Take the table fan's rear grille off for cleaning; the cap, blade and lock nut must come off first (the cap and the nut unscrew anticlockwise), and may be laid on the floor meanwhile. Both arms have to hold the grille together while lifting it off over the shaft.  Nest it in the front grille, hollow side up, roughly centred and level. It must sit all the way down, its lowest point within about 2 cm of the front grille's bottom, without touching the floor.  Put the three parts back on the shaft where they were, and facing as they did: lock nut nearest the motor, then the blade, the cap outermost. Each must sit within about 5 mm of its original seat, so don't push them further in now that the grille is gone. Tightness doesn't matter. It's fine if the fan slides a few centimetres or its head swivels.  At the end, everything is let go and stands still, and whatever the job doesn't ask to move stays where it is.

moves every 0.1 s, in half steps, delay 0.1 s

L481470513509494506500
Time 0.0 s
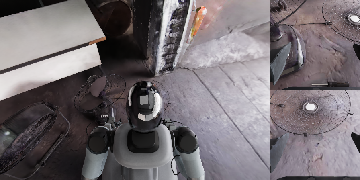C560 R562835371486561578599503516092e593754231 L461832373514558580598500483093e436755229

L461440526519488509500
L456426531524484512500e495488493
L458430529526482515500e490492496
L471432525526484513500
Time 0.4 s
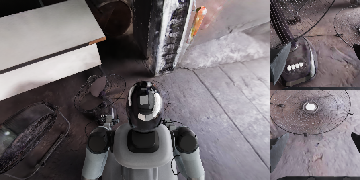C560 R562835371486561578599503516092e593754231 L453821378502547588599509493093e437754228

L472434523526484513500
L470432523526482513500e499508506
L471432525526482513500e487514514
L479430527528484515500
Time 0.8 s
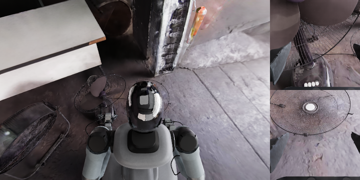C560 R562835371486561578599503516092e593754231 L446807383486529595598519509093e438755228

L479432525526482515500
L482428523522484512500e494526523
L484418524523486510500e475524528
L497444518515494507500
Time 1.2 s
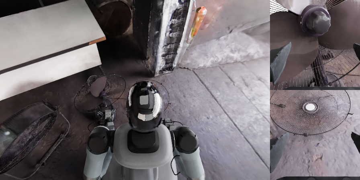C560 R562835371486561578599503516092e593754231 L441790388471508595593527526093e438760232

L503480507
hold
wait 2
L484502524
L465504549
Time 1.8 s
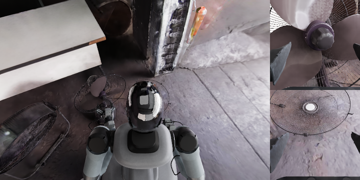C560 R562835371486561578599503516092e593754231 L440787391471506595593526527093e436762235

L456504555e463532546
L456500519500498502500e462504520
L454498486500496502500
L458500474
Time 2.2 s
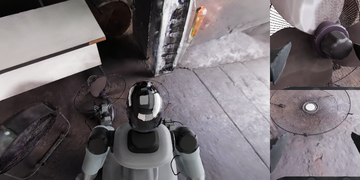C560 R562835371486561578599503516092e593754231 L433788396470505595592526528093e431765239

L459498479
L484498485496500513477
L506500489491500529477
L518504489488502532481
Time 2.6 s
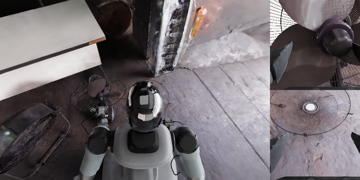C560 R562835371486561578599503516092e593754231 L428788392469505595590534528083e429760236

L518506489488502532493
L516504491489502530500
L516504493489502527500
L513502494492502521500
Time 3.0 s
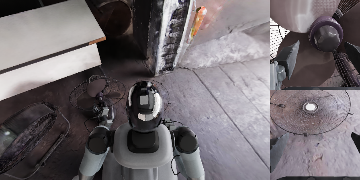C560 R562835371486561578599503516092e593754231 L431789390468505595580556523070e427759236

L513502494493502519500
L514504492492502521500
L514502492492502521500
L507502495496500511500
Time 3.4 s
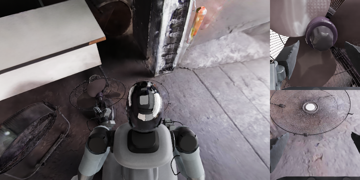C560 R562835371486561578599503516092e593754231 L434789389469506595569570518070e426759236

hold
hold
hold
hold
L499502508500500500486
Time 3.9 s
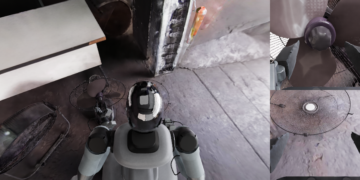C560 R562835371486561578599503516092e593754231 L434789389469506595568571518070e425759236

L495502515500500500486
L493504517500500500489
L491504515
L492504513
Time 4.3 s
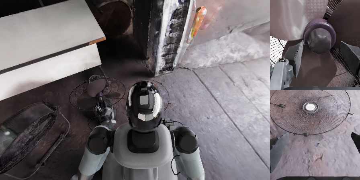C560 R562835371486561578599503516092e593754231 L433789391469505595568571518057e425761238

L491502515
L494502509
L495502505500500502460
L495502503498500502460
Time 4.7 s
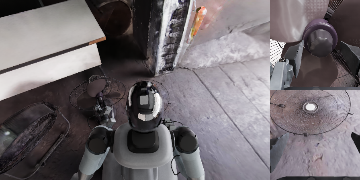C560 R562835371486561578599503516092e593754231 L433789393469505595568571518053e425762239

L498502502498500500460
L498502502500500500466
L498502502500500500466
L498502502500500500466
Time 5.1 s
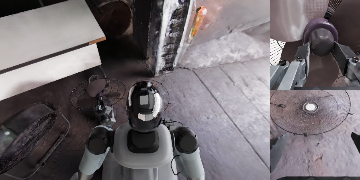C560 R562835371486561578599503516092e593754231 L432789393469506595568571518035e426762239

L498502502513498460490
L498502502526496421490
L496502499530494410490
L494502499530494410490
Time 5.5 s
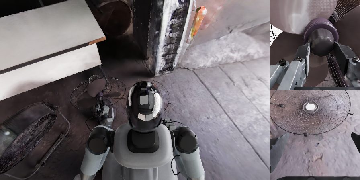C560 R562835371486561578599503516092e593754231 L433789394469506595589538526035e430763238

L494502499530494410490
L494500499530494410490e500500500
L494502499528494409490e487500504
L498502500530494410490
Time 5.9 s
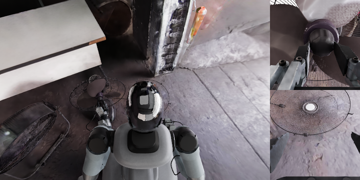C560 R562835371486561578599503516092e593754231 L432789394469505595586459530035e434764237

L503500492517496448490
L504502487504498489490
L505500483
L505500483
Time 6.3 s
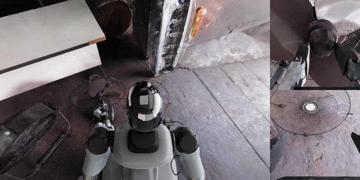C560 R562835371486561578599503516092e593754231 L433789392468505595574439528035e434763236

L505500485
L505500485
L504496487
L503498492
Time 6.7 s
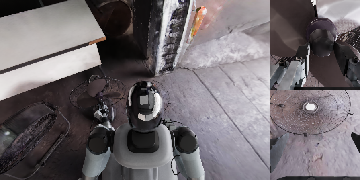C560 R562835371486561578599503516092e593754231 L434789389468506595574439528035e435761234

L500496498
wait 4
L511522484496500499490
L522546469490500496490
L529566460489500496490
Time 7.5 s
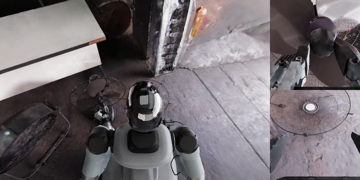C560 R562835371486561578599503516092e593754231 L435791387468507595574439529035e435760232

L519542475492500497490
L519550483483498493490
L524562488473498489490
L526552490477498490490
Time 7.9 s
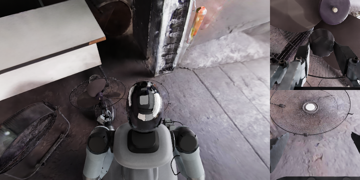C560 R562835371486561578599503516092e593754231 L439802382468518593571440536035e438758230

L523548494477498490490
L527560497474498487490e482520523
L523546498479498490490e467518527
L524546502479500490490
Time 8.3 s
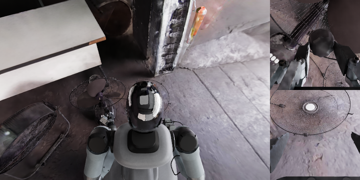C560 R562835371486561578599503516092e593754231 L444814380468537587565442549035e439761232

L527562499474498487490
L520546501479498490490e486526532
L520550501477498490490e479530539
L522562502473498489490
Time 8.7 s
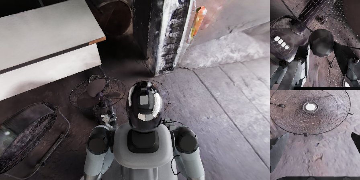C560 R562835371486561578599503516092e593754231 L448826379471555578560447560035e437767239

L520550503479498490490
L518554503477498490490e493530541
L520566501471498489490e488536555
L515550505479500492490
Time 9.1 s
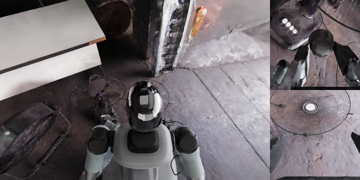C560 R562835371486561578599503516092e593754231 L452837379474569567555453569035e437772245

L516552503477500492490
L518568499471498489490
L511552508479496490490e488528555
L508556503477496492490e481526560
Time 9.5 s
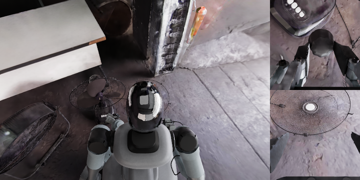C560 R562835371486561578599503516092e593754231 L456849380480583553550462578035e438780256

L512566502473500491490
L511554504477500492490
L506556503477496492490
L510566504471496489490e498522569
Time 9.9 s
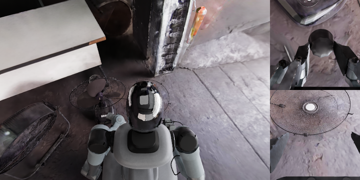C560 R562835371486561578599503516092e593754231 L459859380484591539548472583035e437784266

L508556503477498492490e487516563
L501556504477500492490
L511570496471498489490
L502556502477496492490
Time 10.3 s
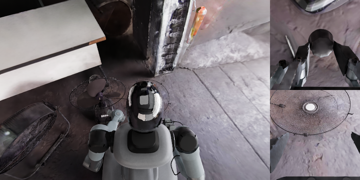C560 R562835371486561578599503516092e593754231 L462871380492597522545484588035e437787278

L502558500479498492490e489506563
L502568498475498492490e485504573
L496568499477498494490
L498560498484498497490
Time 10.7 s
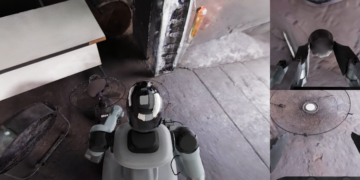C560 R562835371486561578599503516092e593754231 L463883381498600507542495590035e437789291

L501550496492500499490
L501540496e483496526
L501532496e476494522
L494526499498500502490
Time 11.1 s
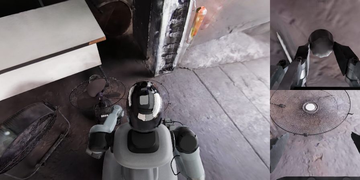C560 R562835371486561578599503516092e593754231 L464892381500600502542498591035e438790297

L498522498
L500518498
L500516498e487496516
L500516500498500500490e484494520
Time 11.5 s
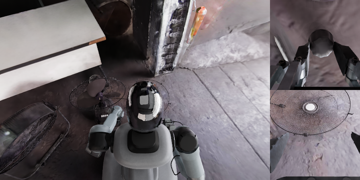C560 R562835371486561578599503516092e593754231 L464896380500600501542499591035e436789299

L494516501
L498510500498500500521
L498506498498500500521
L500502500500500500519
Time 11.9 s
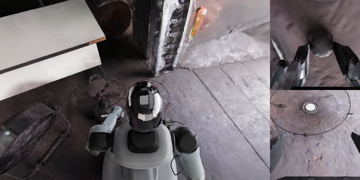C560 R562835371486561578599503516092e593754231 L463898380500600500541500591041e435789301

L502502498500500500509e491496507
Le491496507
hold
hold
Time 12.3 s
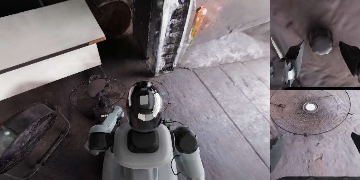C560 R562835371486561578599503516092e593754231 L464898380500600500542500591055e434788302

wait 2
L498470500
L500440500
L501408506507506505521
L499390506514512513521
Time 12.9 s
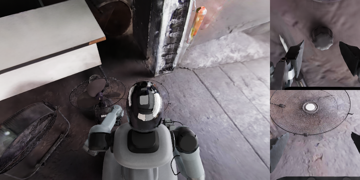C560 R562835371486561578599503516092e593754231 L462891380498600500542501591057e431787300

L499398504521518520516
L502412502524520523506
L499420496524522525500
L493422495522522524500
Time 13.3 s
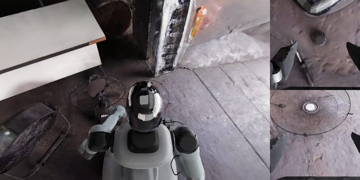C560 R562835371486561578599503516092e593754231 L459872381483597515552496585075e424785294

L493424495522520524500
L489424496522520524500
L489426494522522524500
L483426495522522524500
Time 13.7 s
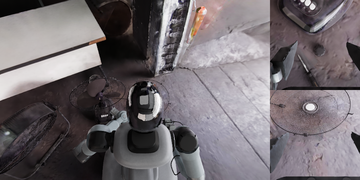C560 R562835371486561578599503516092e593754231 L455856381468589534565494576075e418782289

L483430491522520524500e486486451
L481430493522520524500e494486440
L482434489520520524500
L474430496522520524500
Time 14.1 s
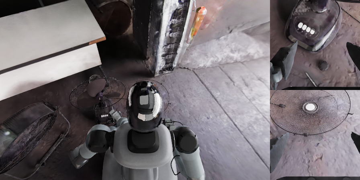C560 R562835371486561578599503516092e593754231 L450842381459574553576497564075e414778281

L475432494520520524500e482472442
L475432494520520526500e490472431
L471436493520518524500
L470434499522520524500
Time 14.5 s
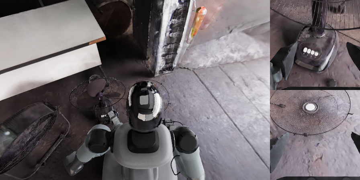C560 R562835371486561578599503516092e593754231 L444827380455555570585503553075e409772271

L471434501522520526500e471454454
L474436499520520526500e481456446
L468436498520518526500
L468430507522520526500
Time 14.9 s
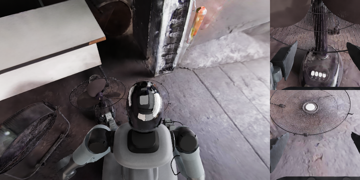C560 R562835371486561578599503516092e593754231 L438813381457534584590512541075e402762264

L475432514522520526500e468452484
L478430519522520526500e477458480
L486426532519514522500
L497414550515512519500
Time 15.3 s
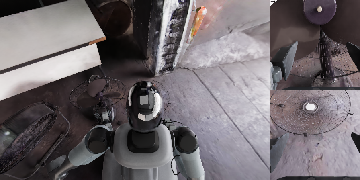C560 R562835371486561578599503516092e593754231 L433798385466513593592524531075e395753262

L506440536510508510500
L504476513e501498496
Le506502489
hold
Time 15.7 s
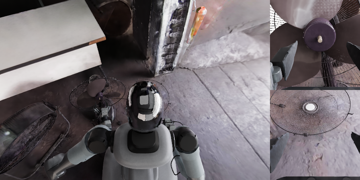C560 R562835371486561578599503516092e593754231 L433789390469505595592528528075e393752264

hold
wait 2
L494502513
L490502525
L489498530
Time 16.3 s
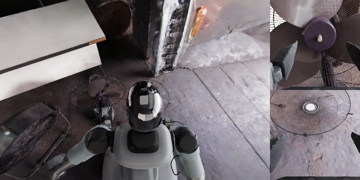C560 R562835371486561578599503516092e593754231 L433790392469506595592528528075e393752264

L492498525
L493498519
L493500515
L493500515
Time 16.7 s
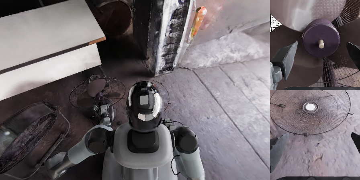C560 R562835371486561578599503516092e593754231 L431789396469505595592528528075e393753266

L493500517
L493500515498500500500
L496500510498500500460
L499496506500500500460e507506495
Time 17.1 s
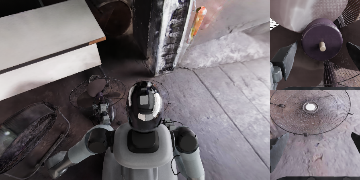C560 R562835371486561578599503516092e593754231 L430790399469506595592528528072e393754267

L499496504500500500460e507506493
L499496504500500500460
L499496504502500500460
L499496504502500498460
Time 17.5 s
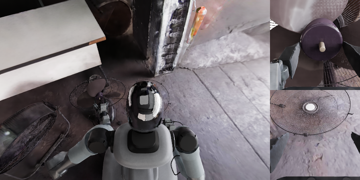C560 R562835371486561578599503516092e593754231 L430790399469507595592528528064e394754267

L497496504
L497496504
L498496502
L498496502
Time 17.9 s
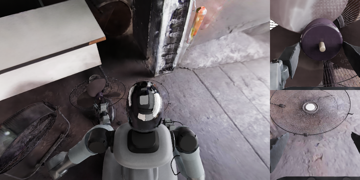C560 R562835371486561578599503516092e593754231 L430790399470506595592528528064e394754266

L498496502
L497496504
L497496504
L497496504
L497496504
L506494479505498485490
L514494456511498470490
L522492441513498462490
L522494441512498464490
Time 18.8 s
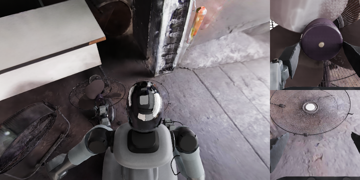C560 R562835371486561578599503516092e593754231 L432790393469506595595513530064e394753263

L522492443512498464490
L522494443513498462490
L513506437504498474490e515478452
L504520432496498489490e513470449
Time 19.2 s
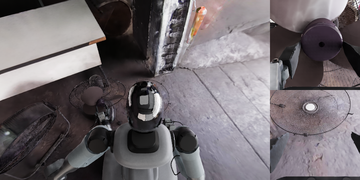C560 R562835371486561578599503516092e593754231 L435789382469506595594487531064e396749256

L494522430493496493490
L484528438488492488490
L479538446480492484490
L481532460482492487490
